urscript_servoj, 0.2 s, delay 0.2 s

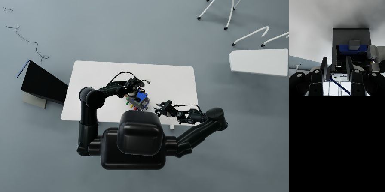R joints 73 -54 -33 116 -106 -7 -14, 300 -148 132, 43 56 -71, -79 61 0, 36. L joints -123 0 32 -76 6 -49 27, 332 34 236, -1 0 -100, -61 -79 0, 25. Camera 10 -45 1283, 31 0 -95, 2 -100 1
servoj([1.2795, -0.9351, -0.5761, 2.0228, -1.8479, -0.1298, -0.2409]) # right
rq_move(151) # right
servoj([-2.1411, 0.0012, 0.5671, -1.3343, 0.1134, -0.8591, 0.4673]) # left
rq_move(183) # left

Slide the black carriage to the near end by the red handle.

rq_move(149) # right
servoj([-2.1506, 0.0090, 0.5638, -1.3438, 0.1164, -0.8452, 0.4662]) # left
rq_move(192) # left
